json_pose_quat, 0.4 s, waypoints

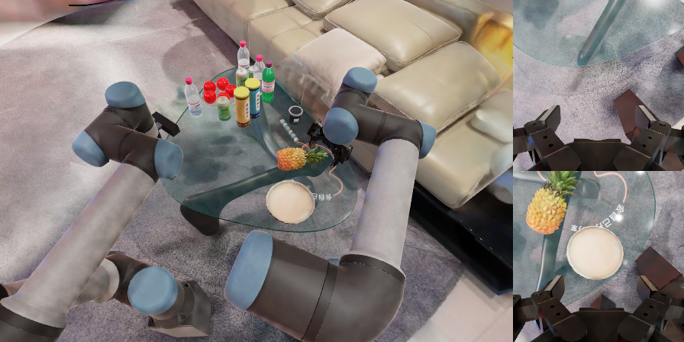R 364 -258 315, 0 13 -99, -78 -62 -8, 85. L 330 247 317, 0 -1 -100, -65 -76 1, 85. Camera -174 -28 1012, 57 -2 -82, -4 -100 -1
{"right": {"position": [0.364, -0.258, 0.315], "rotation": [0.058, -0.899, 0.434, 0.025], "gripper": 0.085}, "left": {"position": [0.330, 0.247, 0.317], "rotation": [0.007, 0.938, -0.347, 0.001], "gripper": 0.085}}

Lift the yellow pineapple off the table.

{"right": {"position": [0.494, -0.317, 0.338], "rotation": [0.257, -0.666, 0.685, 0.147]}}
